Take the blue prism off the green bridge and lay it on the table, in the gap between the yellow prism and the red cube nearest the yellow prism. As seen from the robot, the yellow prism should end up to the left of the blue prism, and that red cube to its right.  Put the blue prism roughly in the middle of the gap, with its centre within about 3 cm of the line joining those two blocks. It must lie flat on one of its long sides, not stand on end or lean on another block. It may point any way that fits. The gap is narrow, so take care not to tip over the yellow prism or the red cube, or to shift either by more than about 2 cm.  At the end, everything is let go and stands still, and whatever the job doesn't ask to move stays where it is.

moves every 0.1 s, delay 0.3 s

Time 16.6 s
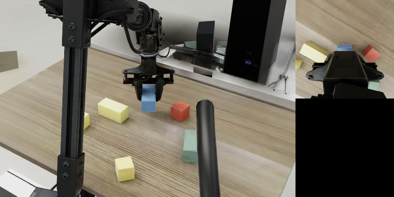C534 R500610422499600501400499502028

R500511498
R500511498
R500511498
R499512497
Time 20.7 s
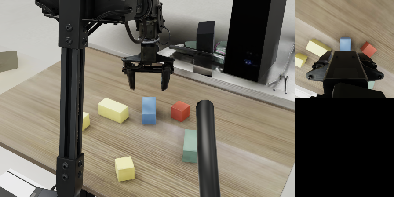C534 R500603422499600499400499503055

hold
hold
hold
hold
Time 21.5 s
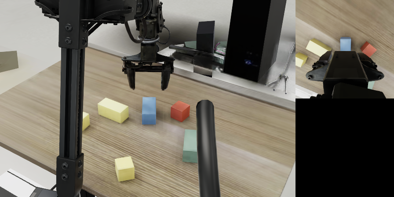C534 R500602422499600499400499503055

hold
hold
hold
hold
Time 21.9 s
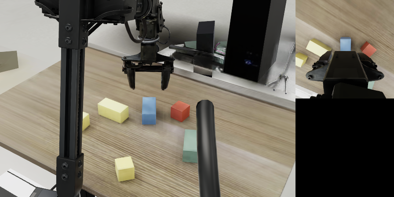C534 R500602422499600499400499503055

done
